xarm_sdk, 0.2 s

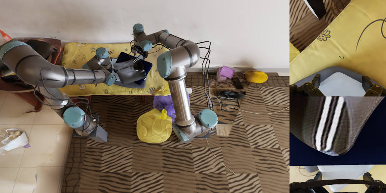R 603 29 96, 0 0 -100, 45 89 0, 88. L 391 260 89, 0 1 -100, 71 71 1, 87. Camera -277 -23 1168, 42 0 -91, 1 -100 0
right.set_servo_cartesian([603.2, 28.5, 96.4, 180.0, 0.1, 153.0])
right.set_gripper_position(850)
left.set_servo_cartesian([391.2, 260.5, 89.3, 179.5, -0.4, 134.8])
left.set_gripper_position(846)

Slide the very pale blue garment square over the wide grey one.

right.set_servo_cartesian([586.3, 18.1, 98.3, 179.9, 0.1, 148.2])
left.set_servo_cartesian([395.0, 264.6, 90.4, 179.5, -0.4, 130.0])
